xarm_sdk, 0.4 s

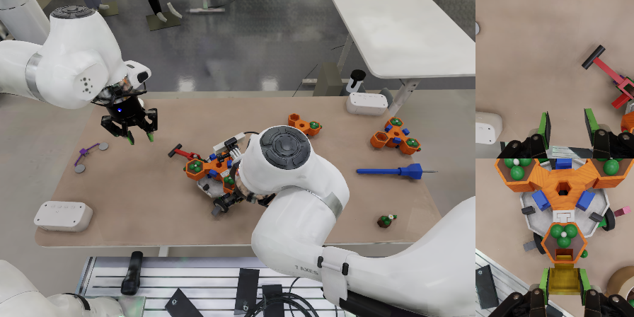R 282 0 120, 26 18 -95, 57 -82 0, 40. L 433 284 172, 0 0 -100, 20 -98 0, 48. Camera -10 -1 721, 56 2 -83, 0 -100 -2
right.set_servo_cartesian([282.3, 0.3, 120.2, -179.9, -18.2, 34.7])
right.set_gripper_position(394)
left.set_servo_cartesian([432.6, 283.6, 172.1, -179.8, 0.1, 11.6])
left.set_gripper_position(472)

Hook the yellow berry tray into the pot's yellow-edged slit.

right.set_servo_cartesian([281.4, -1.6, 112.5, -179.4, -33.5, 34.2])
right.set_gripper_position(6)
left.set_servo_cartesian([432.7, 283.6, 172.2, -179.7, 0.1, 11.6])
